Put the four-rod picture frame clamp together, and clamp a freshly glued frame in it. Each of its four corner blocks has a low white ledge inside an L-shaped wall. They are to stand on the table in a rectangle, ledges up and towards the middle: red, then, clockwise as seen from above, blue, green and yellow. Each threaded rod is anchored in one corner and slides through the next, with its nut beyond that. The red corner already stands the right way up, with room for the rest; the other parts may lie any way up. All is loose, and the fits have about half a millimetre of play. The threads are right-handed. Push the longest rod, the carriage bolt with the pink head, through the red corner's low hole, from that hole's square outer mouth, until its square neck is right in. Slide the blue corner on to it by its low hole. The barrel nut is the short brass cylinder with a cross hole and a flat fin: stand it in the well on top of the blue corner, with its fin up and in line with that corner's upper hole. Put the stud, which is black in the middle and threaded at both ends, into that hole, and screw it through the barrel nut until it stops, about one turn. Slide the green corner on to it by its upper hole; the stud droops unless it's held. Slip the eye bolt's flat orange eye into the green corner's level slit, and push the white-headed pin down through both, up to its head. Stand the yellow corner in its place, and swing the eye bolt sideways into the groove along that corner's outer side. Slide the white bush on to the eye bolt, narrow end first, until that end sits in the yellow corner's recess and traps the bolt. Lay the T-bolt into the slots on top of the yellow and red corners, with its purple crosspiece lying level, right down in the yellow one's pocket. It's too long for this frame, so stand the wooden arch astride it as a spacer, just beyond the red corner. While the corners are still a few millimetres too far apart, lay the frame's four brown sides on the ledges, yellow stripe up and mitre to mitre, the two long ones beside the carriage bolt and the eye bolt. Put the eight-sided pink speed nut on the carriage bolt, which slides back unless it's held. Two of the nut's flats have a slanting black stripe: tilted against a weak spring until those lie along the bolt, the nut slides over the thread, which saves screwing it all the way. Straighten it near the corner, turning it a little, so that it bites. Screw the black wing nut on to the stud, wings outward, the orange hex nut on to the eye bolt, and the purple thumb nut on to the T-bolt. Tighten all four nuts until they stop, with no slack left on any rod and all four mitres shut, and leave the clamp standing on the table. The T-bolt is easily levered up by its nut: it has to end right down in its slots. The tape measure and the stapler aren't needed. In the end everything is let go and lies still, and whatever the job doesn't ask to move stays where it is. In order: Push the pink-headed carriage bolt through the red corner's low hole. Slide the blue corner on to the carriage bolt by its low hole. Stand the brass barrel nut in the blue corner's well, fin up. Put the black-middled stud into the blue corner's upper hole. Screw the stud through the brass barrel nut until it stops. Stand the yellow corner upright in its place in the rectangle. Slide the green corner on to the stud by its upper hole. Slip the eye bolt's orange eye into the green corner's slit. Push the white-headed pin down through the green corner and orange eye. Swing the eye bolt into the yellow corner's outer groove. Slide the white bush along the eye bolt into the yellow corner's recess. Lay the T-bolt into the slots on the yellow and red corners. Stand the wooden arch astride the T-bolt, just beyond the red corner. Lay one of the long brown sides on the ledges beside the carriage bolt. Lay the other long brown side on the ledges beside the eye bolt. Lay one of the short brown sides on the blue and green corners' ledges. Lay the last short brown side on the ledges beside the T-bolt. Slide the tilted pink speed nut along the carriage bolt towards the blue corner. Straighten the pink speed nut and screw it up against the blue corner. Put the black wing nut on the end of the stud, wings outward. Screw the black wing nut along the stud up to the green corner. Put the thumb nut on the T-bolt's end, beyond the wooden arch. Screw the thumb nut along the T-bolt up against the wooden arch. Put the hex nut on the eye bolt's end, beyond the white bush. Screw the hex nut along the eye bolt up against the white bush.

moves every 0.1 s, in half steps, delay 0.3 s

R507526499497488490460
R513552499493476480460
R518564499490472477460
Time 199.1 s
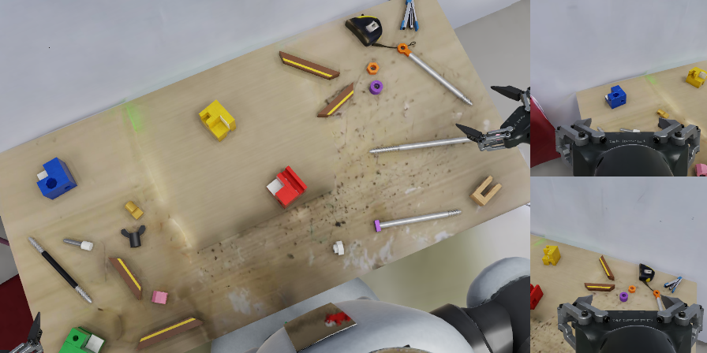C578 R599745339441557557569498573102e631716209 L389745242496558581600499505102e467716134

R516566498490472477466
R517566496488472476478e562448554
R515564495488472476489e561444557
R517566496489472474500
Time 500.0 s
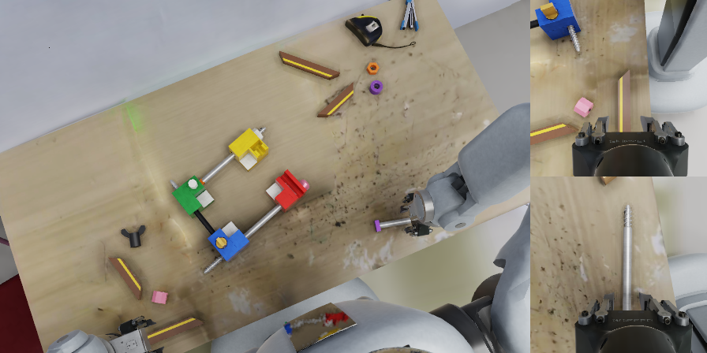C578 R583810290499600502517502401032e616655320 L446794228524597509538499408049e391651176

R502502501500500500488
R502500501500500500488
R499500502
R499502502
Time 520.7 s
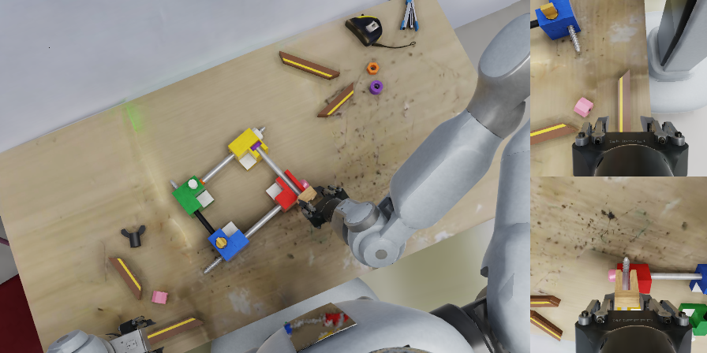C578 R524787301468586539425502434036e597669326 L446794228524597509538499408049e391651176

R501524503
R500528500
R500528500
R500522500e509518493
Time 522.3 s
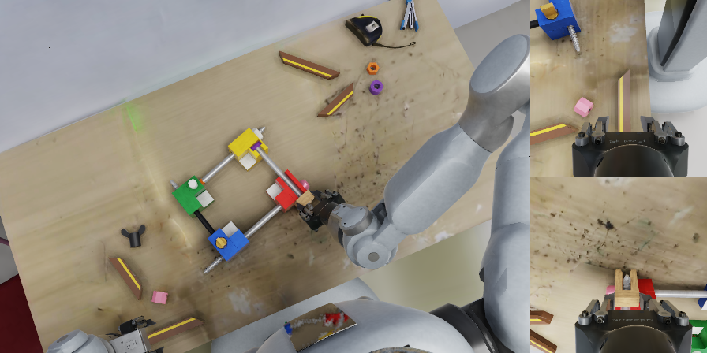C578 R524799302468586539425502434036e597680324 L446794228524597509538499408049e391651176

hold
R500500500500500500514 L505522498
R500500500500500500514 L509544493
R500500500500500500512 L508548497
L505544504
L507538509
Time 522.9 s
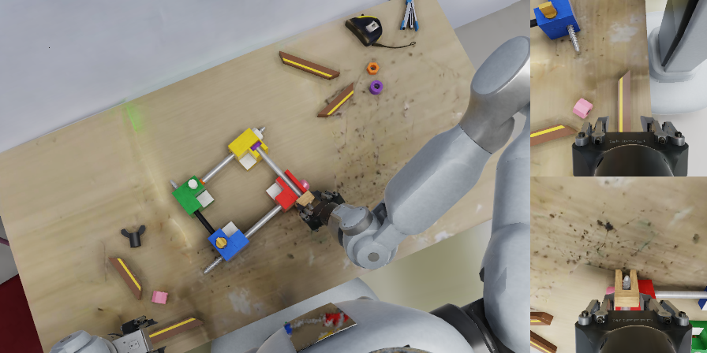C578 R524800301468586539425502434041e598680323 L447797228525596510539499408049e390652181

L509536510
R497474501 L506522507500502500460
R494446500 L500508504502502501460
R494436521497496501500 L499502502502500501462
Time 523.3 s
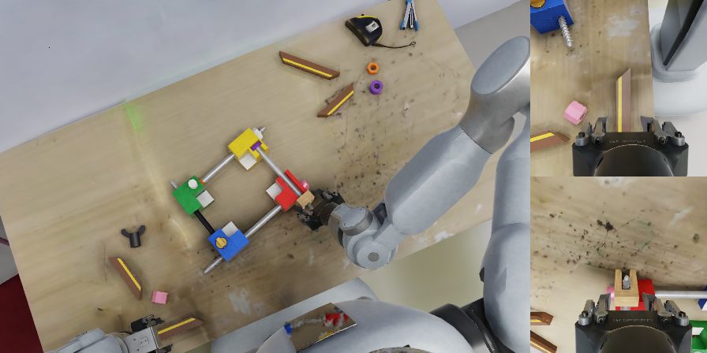C578 R524800301468586539425502434048e599679323 L449806229525596509539499408049e389656194

R500442541496492498500e556436495 L499500502500500500477
R506452550e551446491 L499500502500500500477
R501476555498494499500 L499500502500500500477
R504498564497490497500
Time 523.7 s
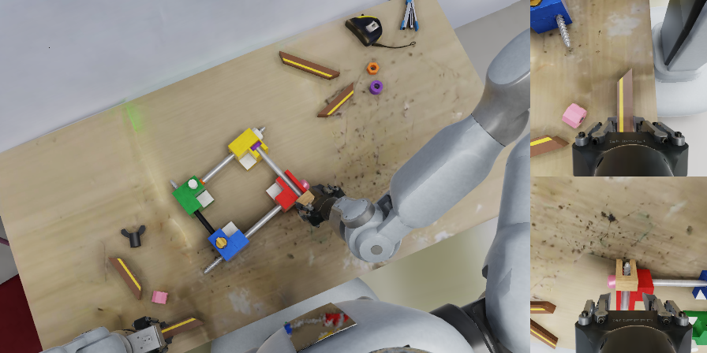C578 R524791304468587537427502432048e602673324 L449808229524597510538499408024e389657198

R511504584500492496500
R508504555500494496500
R506502559500494496500
R505506562497490497500e518484492
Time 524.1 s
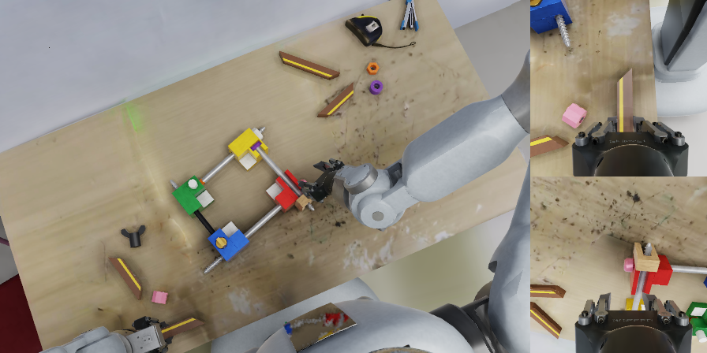C578 R525788315468589533431502428048e610663322 L449808229524597509538499408024e389657198

R508504585500492496500e519486491
R507502557
R504500560501496498500
R505504562497490497500
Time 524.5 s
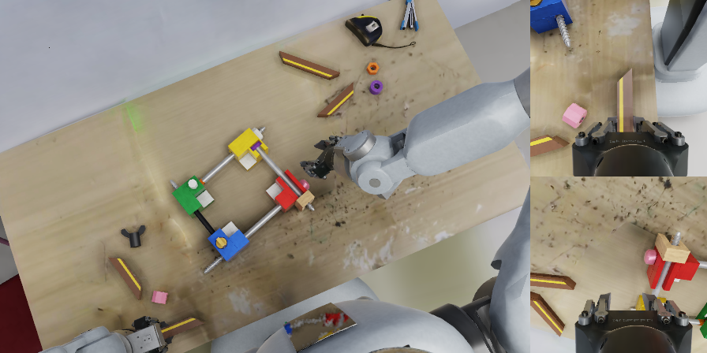C578 R526789326469591528436502423048e613659321 L449808229524597509538499408024e389657198

R506504585500490494500
R504502558502494496500
R503502555499494497500e497498503
R505506561496490494500
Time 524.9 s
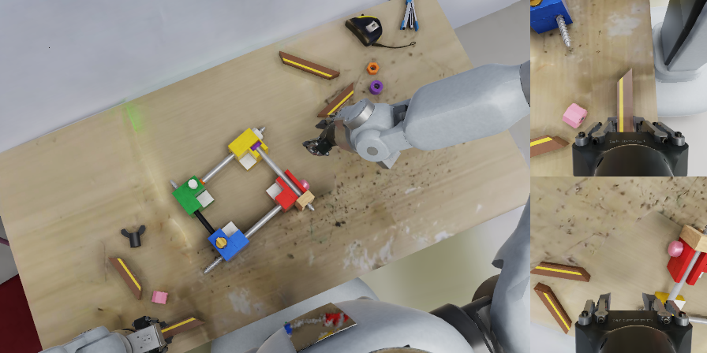C578 R527790338469592525441502419048e614656321 L449808229524597509538499408024e389657198

R507504583500490496500
R503500555501494498500
R507502557500496496500
R503506562496490494500
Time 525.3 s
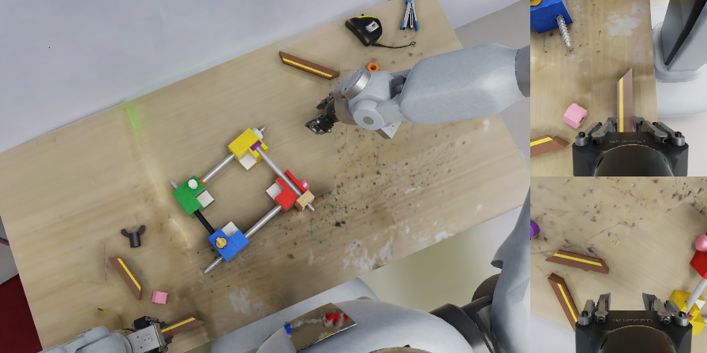C578 R528792347471593521446502416048e612655322 L449808229524597509538499408024e389657198

R506504585500490496500e472504510
R506502559502494496500e484506507
R507504552500496496500
R502504553497492497500
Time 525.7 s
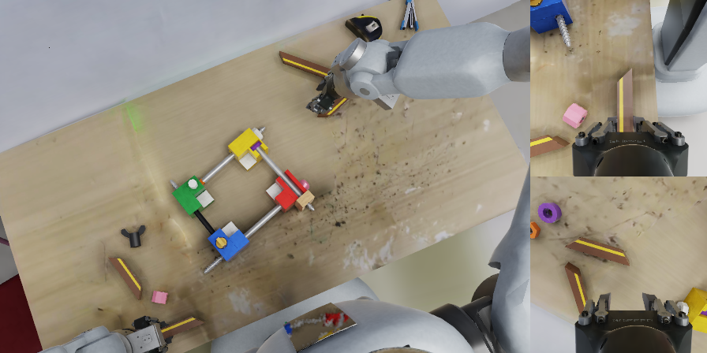C578 R529793361472595517452502412048e607655324 L449808229524597509538499408024e389657198

R507502563499492497500
R508504549499494497500
R506504539500496496500
R502504522
